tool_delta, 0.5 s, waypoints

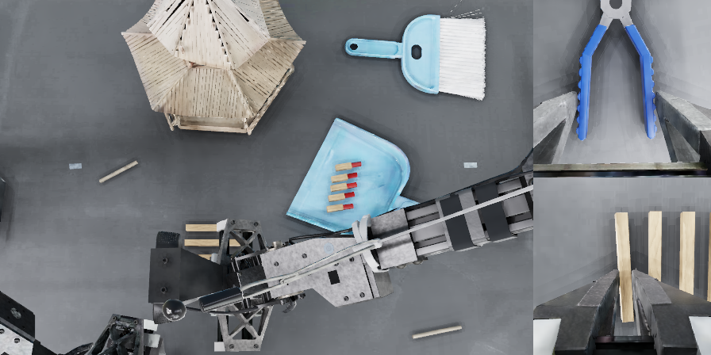R -71 790 75, -41 91 0, 0 0 100, 7. L -147 788 -42, 33 94 -6, -18 0 -98, 52. Camera 809, -1 96 27, 100 1 0

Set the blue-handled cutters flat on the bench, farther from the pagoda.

R506499481500500500515 L498500506500500500499
